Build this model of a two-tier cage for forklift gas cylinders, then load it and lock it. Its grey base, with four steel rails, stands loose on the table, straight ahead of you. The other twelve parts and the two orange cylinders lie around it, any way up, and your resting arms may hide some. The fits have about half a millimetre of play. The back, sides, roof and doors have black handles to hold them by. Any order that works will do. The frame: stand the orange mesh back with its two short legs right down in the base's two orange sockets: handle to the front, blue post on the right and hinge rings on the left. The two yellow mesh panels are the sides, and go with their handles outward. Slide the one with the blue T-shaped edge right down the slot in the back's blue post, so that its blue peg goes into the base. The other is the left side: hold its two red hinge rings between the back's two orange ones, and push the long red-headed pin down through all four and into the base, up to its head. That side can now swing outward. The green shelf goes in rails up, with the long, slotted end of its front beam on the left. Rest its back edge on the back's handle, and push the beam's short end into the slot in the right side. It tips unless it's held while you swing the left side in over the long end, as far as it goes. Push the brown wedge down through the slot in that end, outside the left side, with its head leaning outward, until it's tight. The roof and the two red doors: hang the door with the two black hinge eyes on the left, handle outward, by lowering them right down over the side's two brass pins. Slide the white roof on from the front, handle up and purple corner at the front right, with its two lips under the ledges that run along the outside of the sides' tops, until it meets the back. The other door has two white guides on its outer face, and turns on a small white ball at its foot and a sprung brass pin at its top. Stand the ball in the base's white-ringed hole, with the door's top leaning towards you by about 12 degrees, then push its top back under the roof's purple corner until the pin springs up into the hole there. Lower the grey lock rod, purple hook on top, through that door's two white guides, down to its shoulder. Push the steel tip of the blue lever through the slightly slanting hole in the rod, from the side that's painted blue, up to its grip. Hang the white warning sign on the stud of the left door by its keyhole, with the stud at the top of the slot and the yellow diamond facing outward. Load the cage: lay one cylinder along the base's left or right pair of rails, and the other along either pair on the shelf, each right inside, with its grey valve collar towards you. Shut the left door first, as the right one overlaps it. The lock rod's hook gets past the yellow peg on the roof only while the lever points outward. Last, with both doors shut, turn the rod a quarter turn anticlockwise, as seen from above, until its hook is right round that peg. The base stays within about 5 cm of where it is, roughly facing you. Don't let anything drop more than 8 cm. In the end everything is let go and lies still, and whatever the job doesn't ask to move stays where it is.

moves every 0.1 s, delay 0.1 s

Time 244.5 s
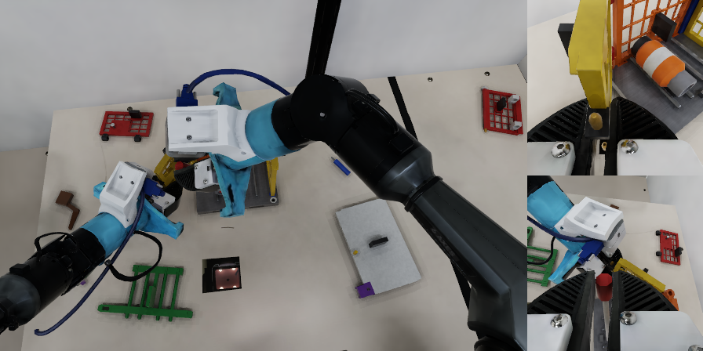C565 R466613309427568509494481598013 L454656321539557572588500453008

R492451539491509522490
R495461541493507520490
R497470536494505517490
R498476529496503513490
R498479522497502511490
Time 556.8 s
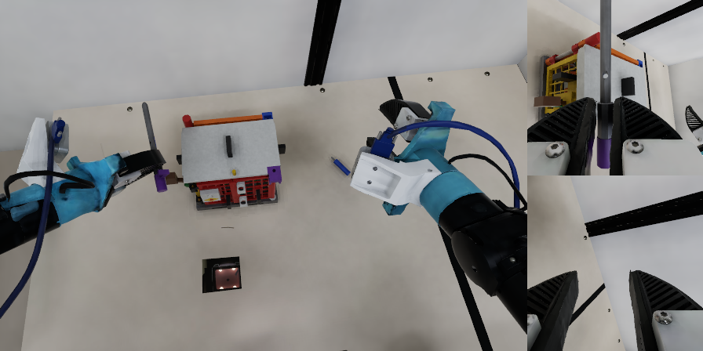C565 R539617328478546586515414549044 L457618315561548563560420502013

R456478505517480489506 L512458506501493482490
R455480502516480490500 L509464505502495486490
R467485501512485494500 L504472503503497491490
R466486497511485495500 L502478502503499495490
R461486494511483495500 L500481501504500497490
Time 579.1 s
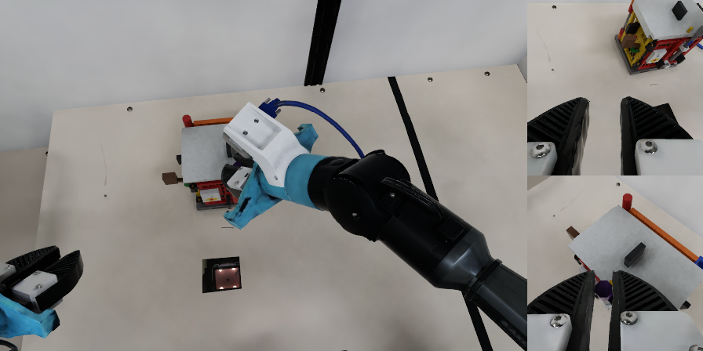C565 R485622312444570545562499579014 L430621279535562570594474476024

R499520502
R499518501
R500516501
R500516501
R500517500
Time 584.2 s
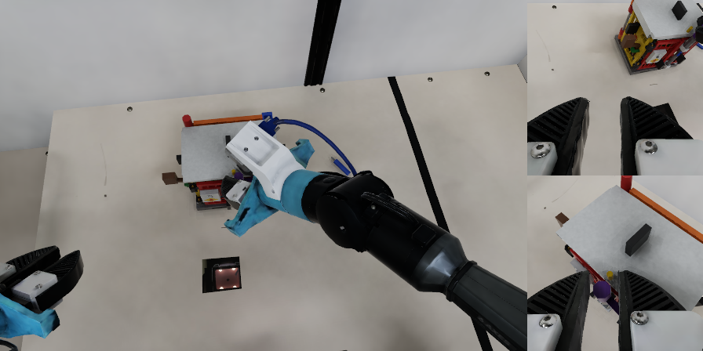C565 R484631313445570546563498577023 L430621279535562570594474476024

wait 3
R504496498
R508493496
R517483494499501499510
R525475493499501498510
R533473500497501497525
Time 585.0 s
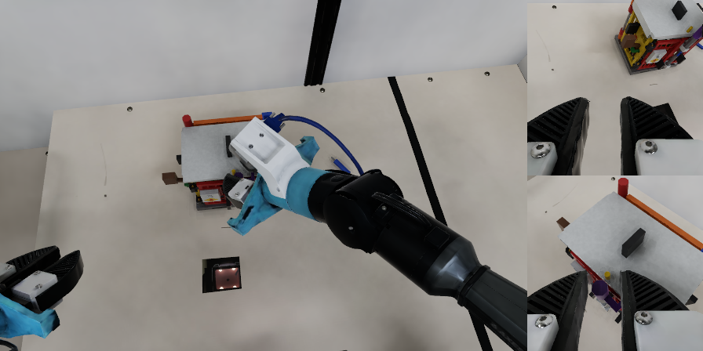C565 R487627312445569547564498577028 L430621279535562570594474476024

R538471509497502496521
R539488515496502493520
R537504516494503492511
R530514512494502493506
R528524512493502493500
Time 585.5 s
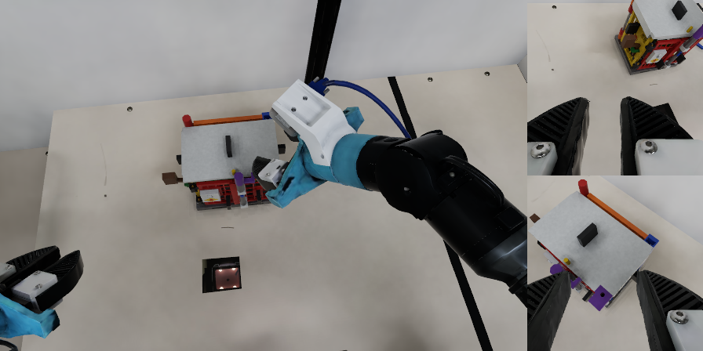C565 R501619318452573548567496574057 L430621279535562570594474476024

R528530512492502492500
R529533513492503492500
R521525508493502494500
R523525507493502494500
R527527507493502494500
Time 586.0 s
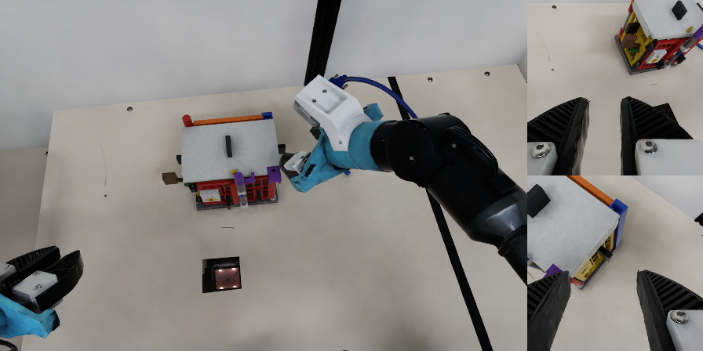C565 R512629324461581544570496571057 L430621279535562570594474476024

R532531508492502493500
R524525505493501494500
R525527502492501494500
R529528502491502494500
R534531503491502494500
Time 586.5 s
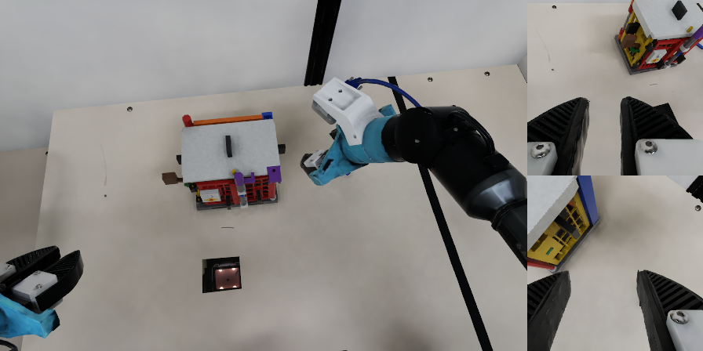C565 R522638328468586539573496568057 L430621279535562570594474476024

R525524501492501495500
R523522499493501496500
R521521497493501496500
R522520497493501497500
R520519496493500497500
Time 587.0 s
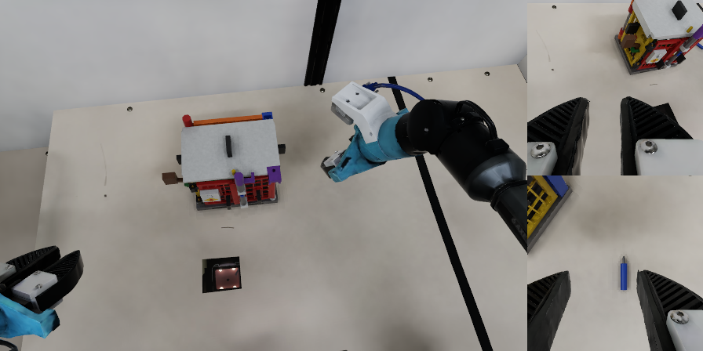C565 R532646330474590534575497566057 L430621279535562570594474476024

R517517495493500497500
R512514495494500498500
R510511495495500498500
R509510495496499499500
R509510495496499499500
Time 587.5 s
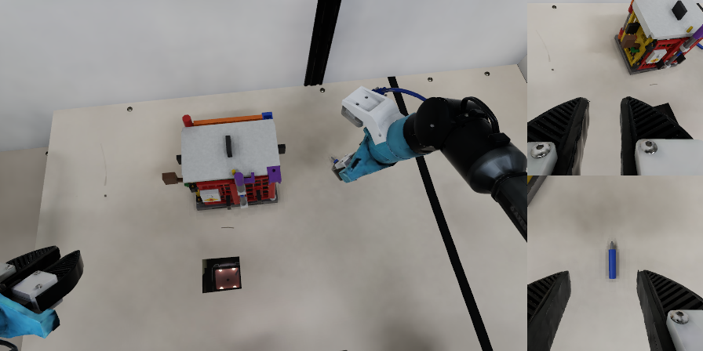C565 R537651330477593530576498565057 L430621279535562570594474476024

R509510495496499499500
R508511494495500499500
R506510494495500499500
R504508493496500499500
R503506494496500499500
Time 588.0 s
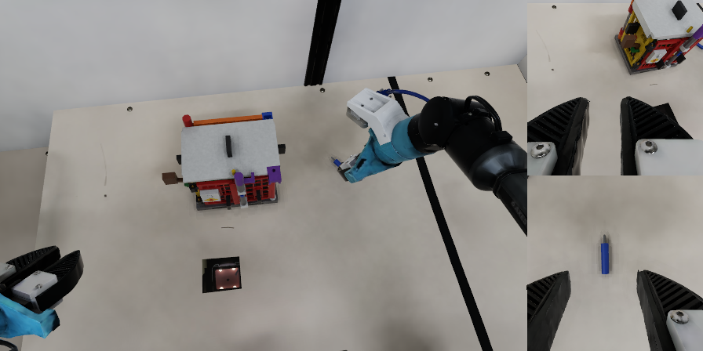C565 R540653331478593528576499565057 L430621279535562570594474476024

R502505494497500500500
R502505494497500500500
R502505494497499500500
R501504495497500500500
R500504495
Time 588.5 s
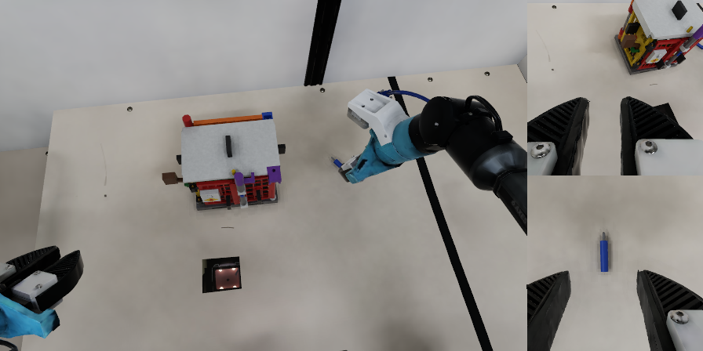C565 R541653330478594527576499565057 L430621279535562570594474476024

R500503497
hold
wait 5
R498504501500499500494
R495508503500499500494
R494516506500499500479
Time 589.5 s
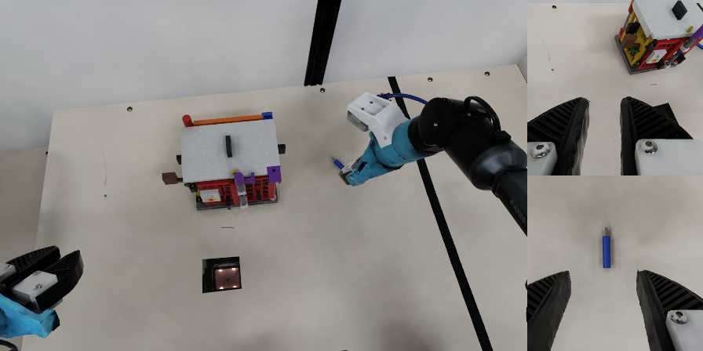C565 R541655329478594525576500565055 L430621279535562570594474476024

R492521509501500500481
R493516508502500501489
R492514508502499501490
R492512508503499501490
R493512509503499500494
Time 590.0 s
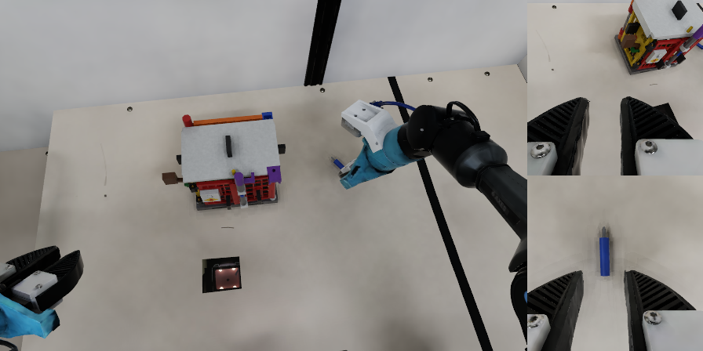C565 R540663331478595524576501564032 L430621279535562570594474476024

R494508507
R494506506
R494506506
R494507506
R494507506
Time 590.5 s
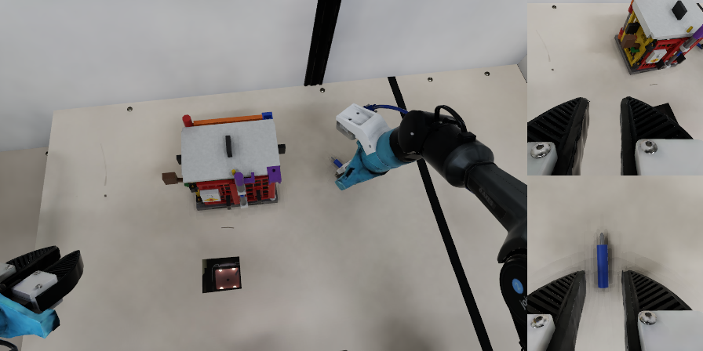C565 R539667332479595524576501565030 L430621279535562570594474476024

R495505505
R495503504
R495503504
R495502504
R495501504
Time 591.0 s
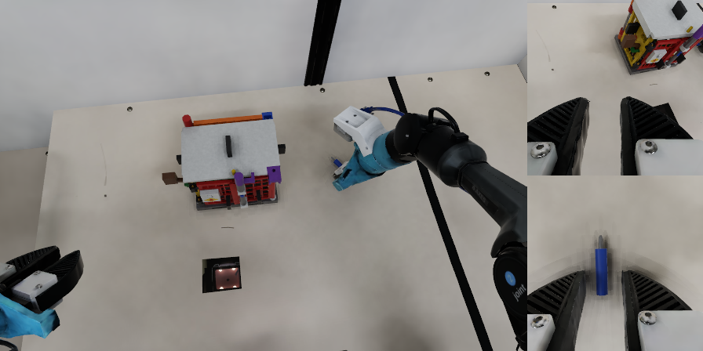C565 R538669333479595525576500564030 L430621279535562570594474476024

R496500503
R496500503
R496501503
R495500503
R496500502
R497501501
hold
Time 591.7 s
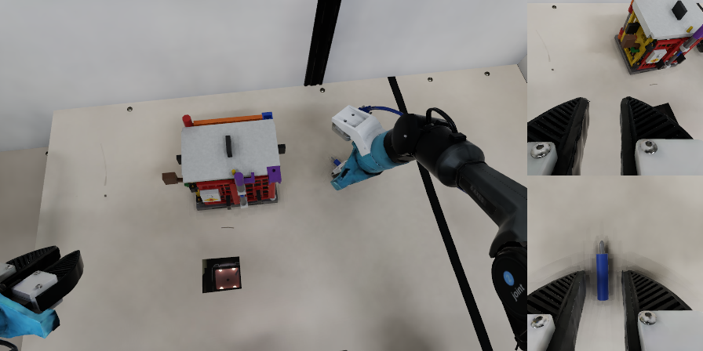C565 R537669334478594526576500565030 L430621279535562570594474476024

hold
hold
hold
R500501500499500500470
R500501500499500500470
R502500500500500500483
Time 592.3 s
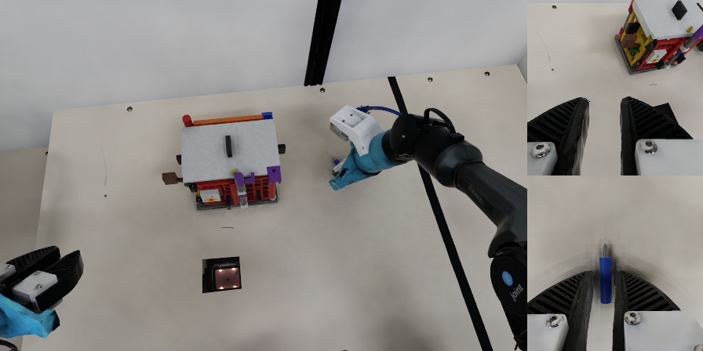C565 R536669334478594526576500565013 L430621279535562570594474476024

R503500500500500500491
R503501500500500500491
R503500500500501500491
R503500500
R502500500
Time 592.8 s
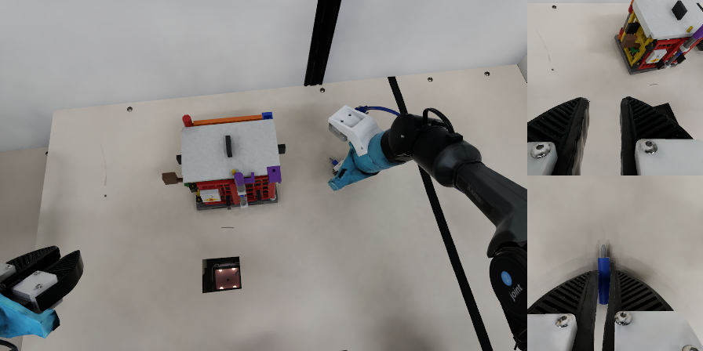C565 R536669334477594526575500566009 L430621279535562570594474476024

R502500500
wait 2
R502495500
R501489499
R495478494499501501491
R489468489499502502491
R478459478500504506491
R469455470500507509491
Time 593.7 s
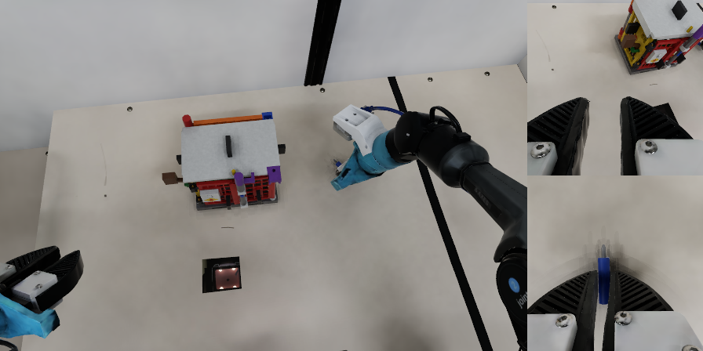C565 R537666331478595524578503563009 L430621279535562570594474476024

R464462465499507511491
R464470462498508511491
R467475465498507511491
R465479468497508512491
R462482470497509513491
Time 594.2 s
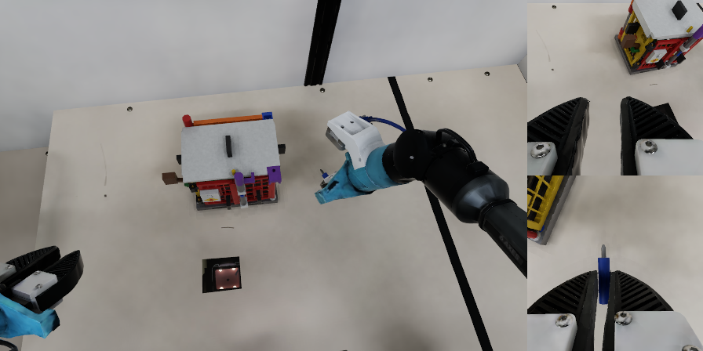C565 R526654318470592525584513553009 L430621279535562570594474476024

R464484474497508512491
R462486476497509513492
R460487477496511514491
R464488481497510513491
R464489479496511514491
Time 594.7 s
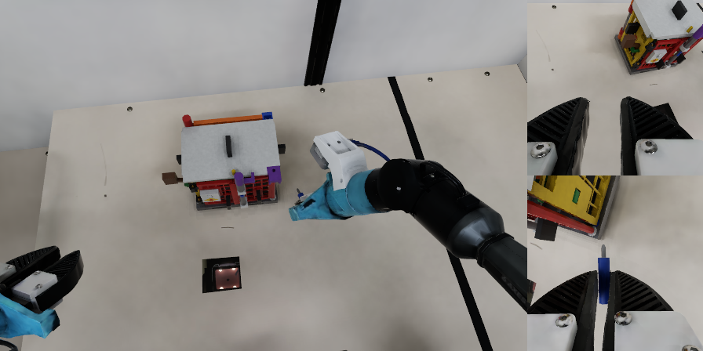C565 R513652307460589523587529540009 L430621279535562570594474476024

R463488476495511514491
R469488480496509512491
R468487482494510513491
R467486484493510513491
R473486488494508511491
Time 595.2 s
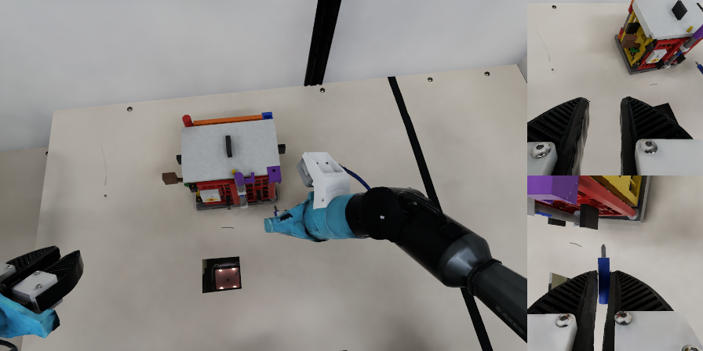C565 R502652299451585521587545522009 L430621279535562570594474476024

R474484494494509511491
R476484500494509511491
R476484503494509511491
R477485505495506509491
R480487505496504507491
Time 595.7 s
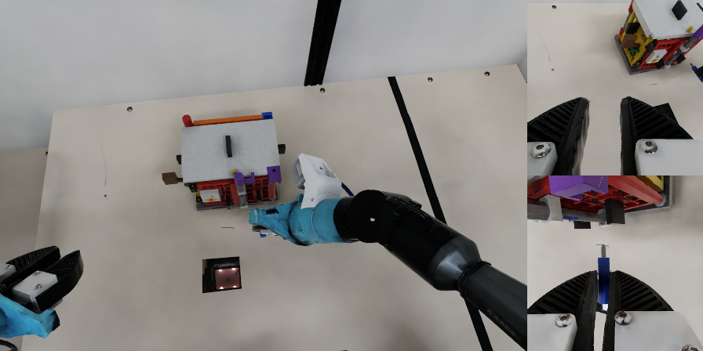C565 R494649298443580520582557503009 L430621279535562570594474476024

R482488505497502506491
R484489503498501505491
R485489501498501505491
R485490501498499504491
R485491501499498503491
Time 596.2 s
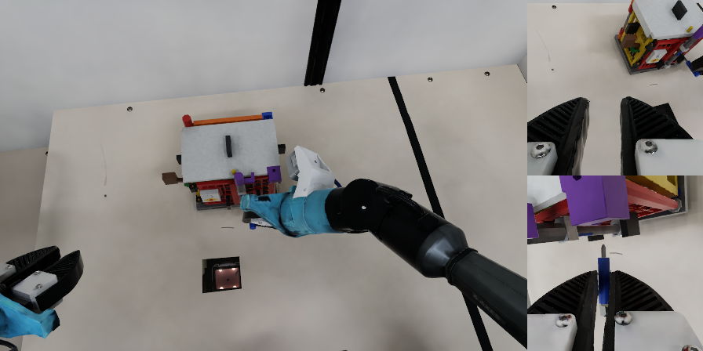C565 R491648301441578520580560498009 L430621279535562570594474476024

R487491499500497503491
R490491497500498502491
R491492496500498502491
R491492496500498502491
R492492496501497502491
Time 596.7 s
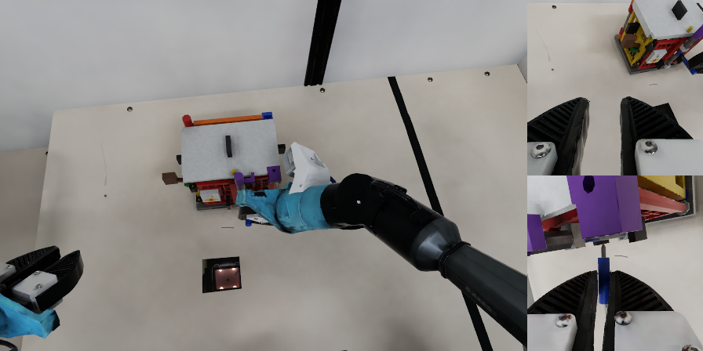C565 R489648302441578519579561497009 L430621279535562570594474476024

R492492496501497502491
R493493497501497502491
R495494498
R498496499
R499497499
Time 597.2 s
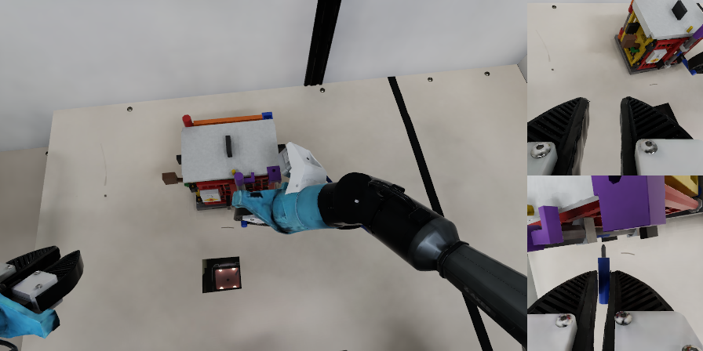C565 R488647301439577518578562499009 L430621279535562570594474476024

hold
hold
hold
hold
hold
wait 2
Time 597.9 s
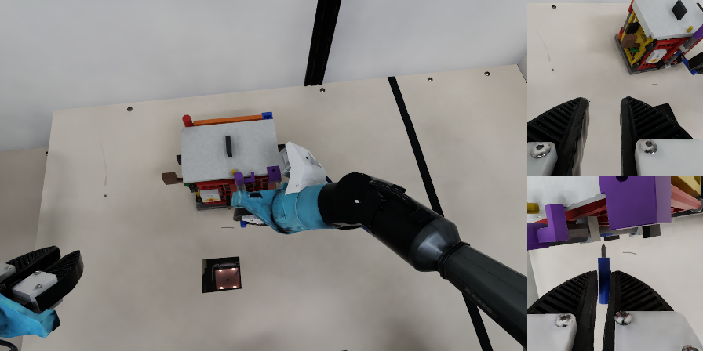C565 R487646301439577518578563499009 L430621279535562570594474476024

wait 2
R501501502500502499491
R501502503500503499491
R500502504500504500491
R500501507502505500491
R501502506502504500491
R502502504501503499491
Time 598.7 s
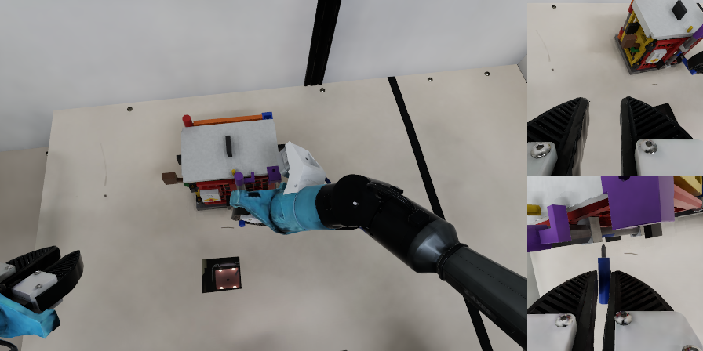C565 R487646301439577520578563498009 L430621279535562570594474476024

R503503503
R502503502
R502502502
R502502502
R502502502
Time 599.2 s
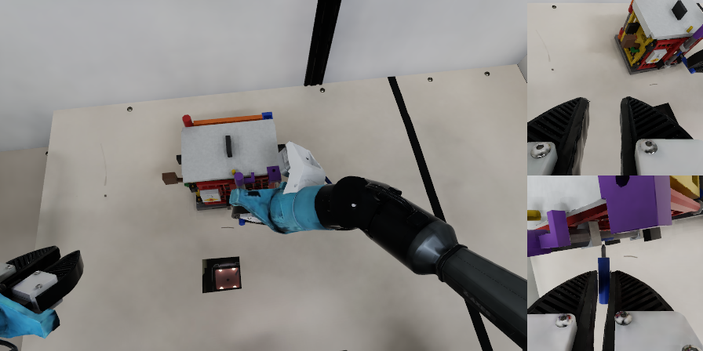C565 R487646302439577521578563496009 L430621279535562570594474476024

R501501501
hold
hold
hold
hold
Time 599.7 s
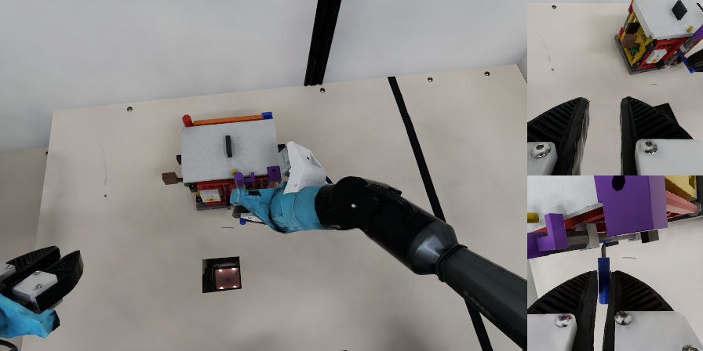C565 R487646302440577522578562496009 L430621279535562570594474476024

R500499500
R500498500501500500491
R500498500
R500498500
R500499502
R501499503
R501499504
R499500505
R499499504
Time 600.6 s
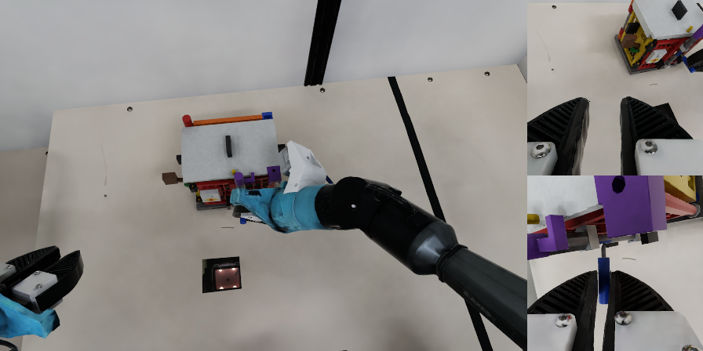C565 R487646302440577522578562497009 L430621279535562570594474476024

R499499504
R500500503
R500500503
R500500503
R499500502
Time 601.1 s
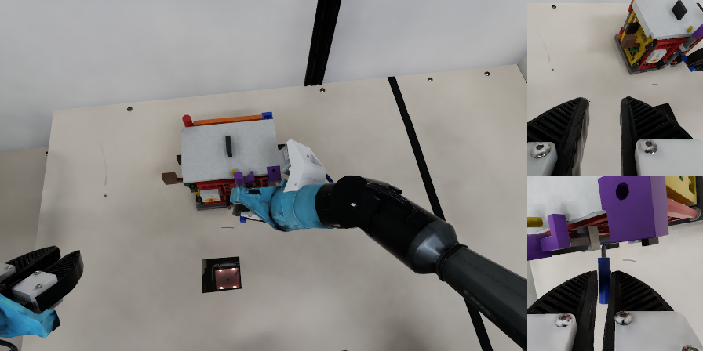C565 R487646303440577523578562497009 L430621279535562570594474476024

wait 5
R500500499
R500499498
R500499498
R500499497
R500499497
R500499497
R500499496
R500499495
R501499495
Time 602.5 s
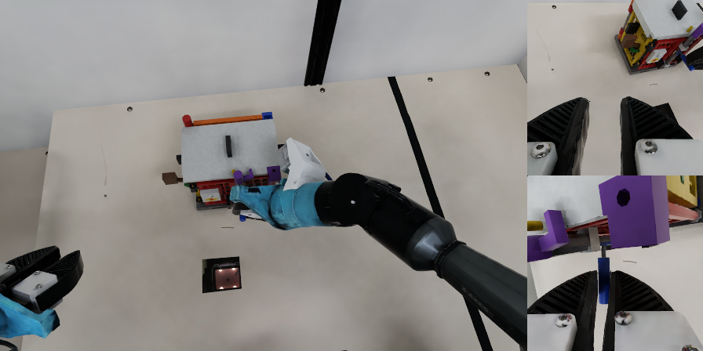C565 R487646303440577522578562497009 L430622279535562570593474476024

R501500496
R501500496
R501500497
R500500498
hold
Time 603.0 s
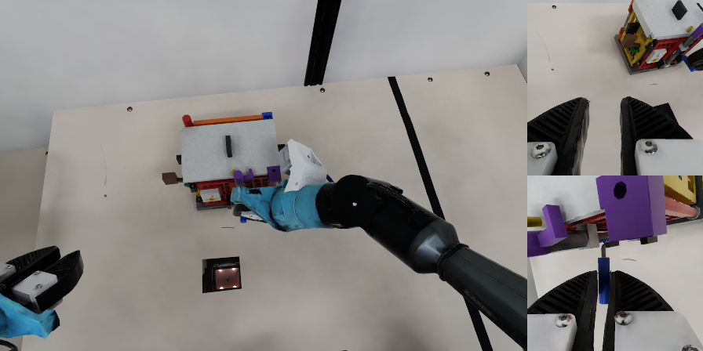C565 R487646302440577522578562497009 L430622279535562570593474476024

hold
hold
hold
hold
hold
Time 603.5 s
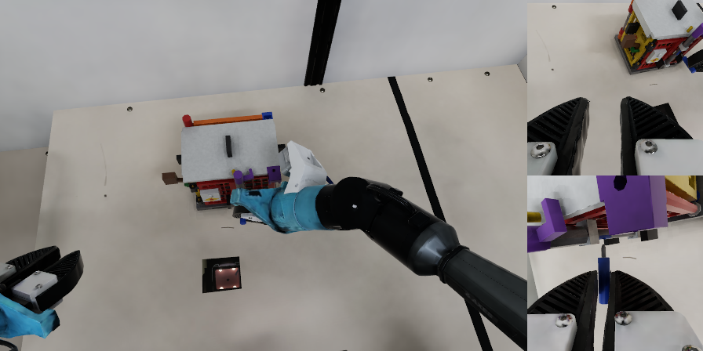C565 R487646302440577522578562497009 L430622279535562570593474476024

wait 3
R501499497501498499491
R501499495501497499491
R502500494500493497491
R504501494499489495491
R504501497498485494491
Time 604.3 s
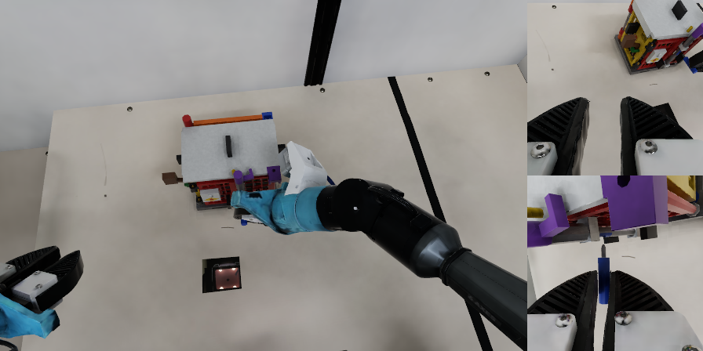C565 R488646301440577521579561500009 L430622279535562570593474476024

R504502502498484493491
R504504504498488494491
R503504504499492496491
R502504503499496498491
R501504502
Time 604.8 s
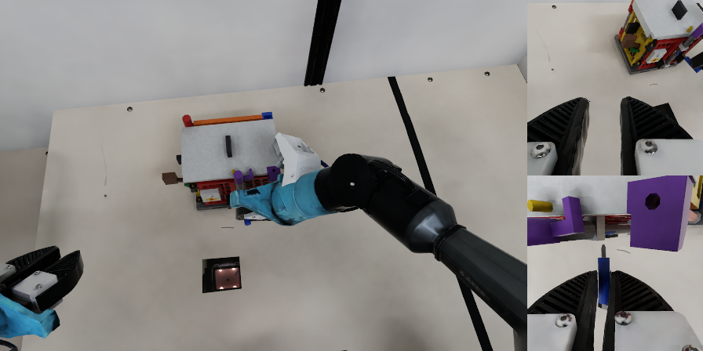C565 R489645301443581511582556513009 L430622279535562570593474476024

R501503501
R501503501
R501503501
R501503501
R500502501
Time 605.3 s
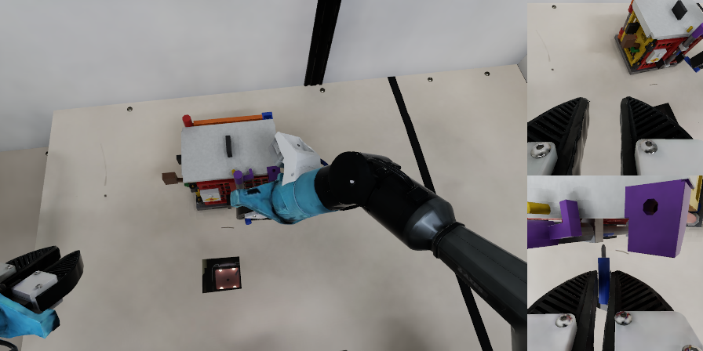C565 R489646301443582511582555513009 L430622279535562570593474476024

hold
hold
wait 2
R500500501
R500500503
R500500504501501500491
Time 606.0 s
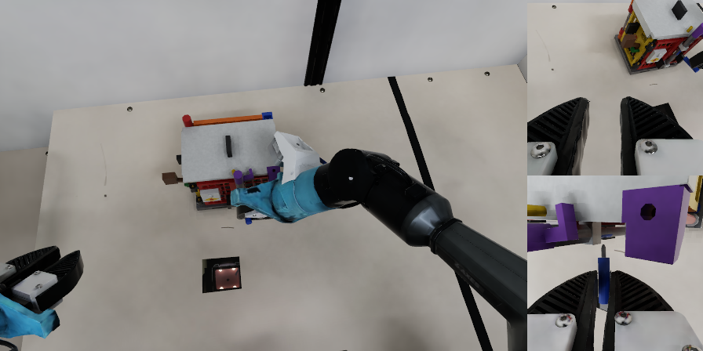C565 R489646302443582510582555513009 L430622279535562570593474476024

R500500504
R500500503
R500500503
R500500503
R500500503
R500500503
R500500502
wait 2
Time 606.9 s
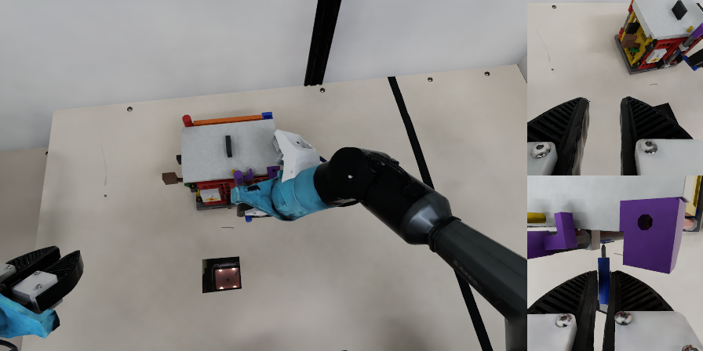C565 R489646303443582511582555513009 L430622279535562570593474476024

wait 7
R500500500
R499500501
R499501502
R499500504
R499499504
R499498503
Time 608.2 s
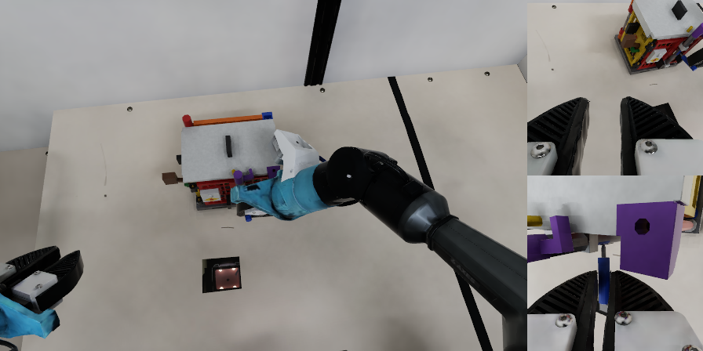C565 R489647303444582510582555513009 L430622279535562570593474476024

R499498502
R499498503
R499498503
R499498502
R500498502
R500499502
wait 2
